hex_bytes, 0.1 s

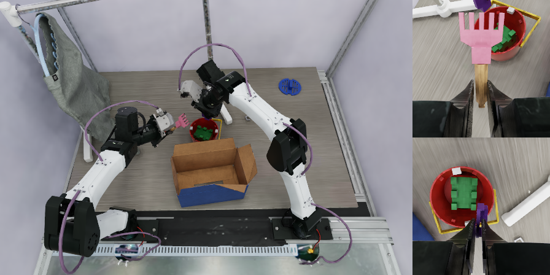R -8 792 567, -43 87 24, 30 -11 95, 7. L -145 783 493, 72 41 56, 48 29 -83, 14. Camera 950, -1 86 51, 100 2 0

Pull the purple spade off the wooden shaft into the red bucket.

80080E82580A7F881DFFF800800800800800800FFF
